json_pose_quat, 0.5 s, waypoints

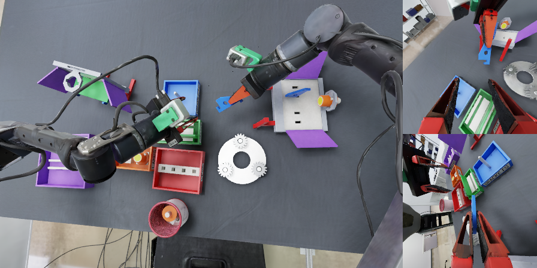R 453 -189 145, -33 74 -59, 59 -33 -74, 6. L 425 -74 166, 53 -57 -63, -83 -50 -26, 48. Camera 297 -210 676, 13 19 -97, 1 -98 -19
{"right": {"position": [0.453, -0.189, 0.145], "rotation": [0.453, -0.815, -0.361, -0.001], "gripper": 0.006}, "left": {"position": [0.425, -0.074, 0.166], "rotation": [0.103, 0.757, -0.492, 0.418], "gripper": 0.048}}

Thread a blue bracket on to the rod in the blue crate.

{"right": {"position": [0.453, -0.144, 0.143], "rotation": [0.514, -0.806, -0.292, 0.031], "gripper": 0.000}, "left": {"position": [0.423, -0.077, 0.165], "rotation": [0.107, 0.756, -0.491, 0.419], "gripper": 0.050}}
